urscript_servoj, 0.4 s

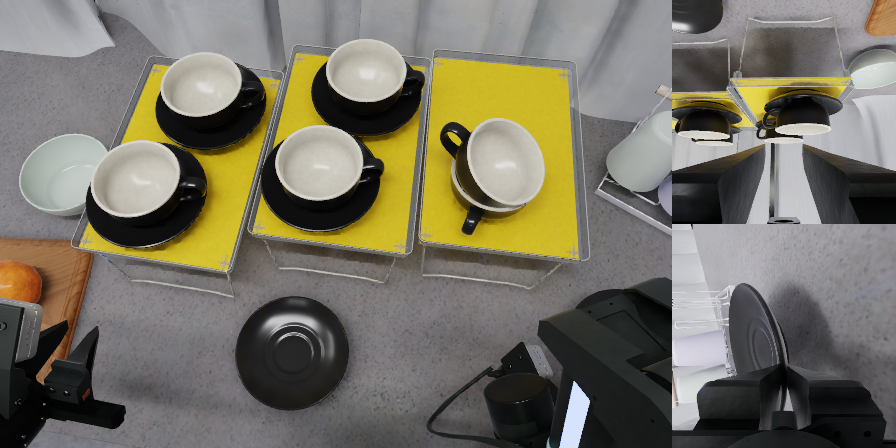R joints 19 128 14 55 54 -35, 249 -320 64, 53 -67 -52, -32 41 -85, 6. L joints 9 41 25 -17 14 10, 276 241 260, 80 -16 -57, 20 98 0, 29. Camera 149 -9 752, 43 1 -90, -2 -100 -2
servoj([0.3239, 2.2279, 0.2377, 0.9659, 0.9441, -0.6129]) # right
rq_move(239) # right
servoj([0.1500, 0.7148, 0.4334, -0.2921, 0.2507, 0.1722]) # left
rq_move(172) # left

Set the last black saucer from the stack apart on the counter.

servoj([0.2796, 2.0944, 0.2090, 0.8743, 0.8550, -0.7139]) # right
rq_move(255) # right
rq_move(171) # left
